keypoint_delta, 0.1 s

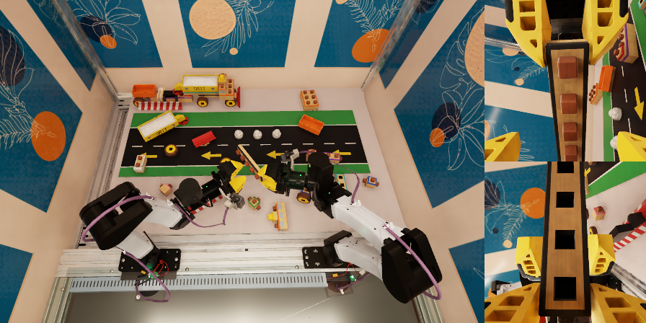R 62 754 381, -95 20 23, 17 97 -16, 31. L -5 767 400, 85 -5 52, 15 98 -14, 65. Camera 943, 0 87 50, 100 0 0

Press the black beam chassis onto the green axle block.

R500501499505531494495470504 L500500500501504499499496501
